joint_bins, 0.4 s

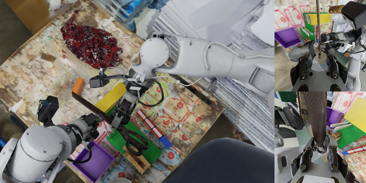R joints -23 -46 23 -90 33 6 69, 377 -38 206, -23 81 -54, 30 -47 -83, 36. L joints 6 -49 -15 -107 -50 55 -35, 402 7 261, 12 -56 -82, 9 -82 57, 31. Camera 205 23 998, 25 -21 -95, -64 -77 0

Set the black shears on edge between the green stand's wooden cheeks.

128 128 127 128 128 127 128 0 128 128 128 128 128 128 128 65
